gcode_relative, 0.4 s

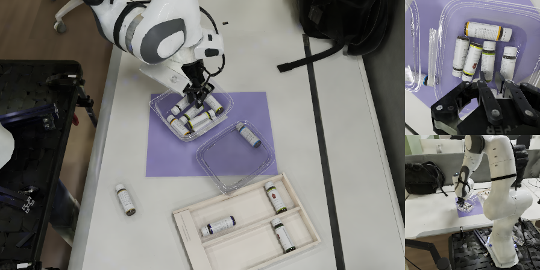R 492 173 47, 11 -10 -99, -74 65 -14, 25. Camera 525 -445 878, -1 53 -85, 100 2 0

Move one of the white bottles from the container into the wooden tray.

G91 G1 X0.9 Y-1.5 Z-11.2 A0.0 B0.0 C0.0 S25.3
